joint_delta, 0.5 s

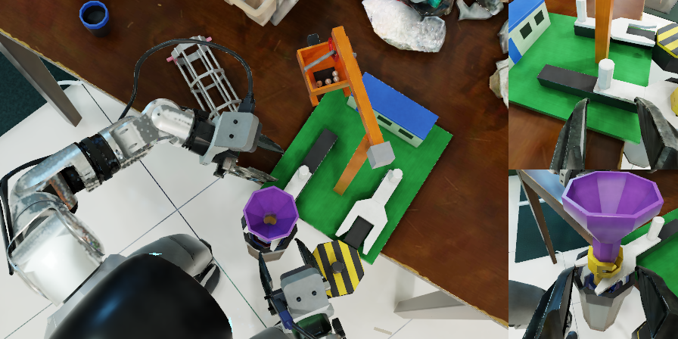R joints 16 -36 16 -31 15 8 36, 181 -22 88, 45 85 -28, 88 -47 -1, 48. L joints -12 36 -15 4 -22 3 -51, 273 70 66, 40 -84 -35, -90 -44 2, 37. Camera 82 -61 987, 18 16 -97, 66 -75 0

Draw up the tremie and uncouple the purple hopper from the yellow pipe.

R448562558521456548450499 L439434459559538500535499
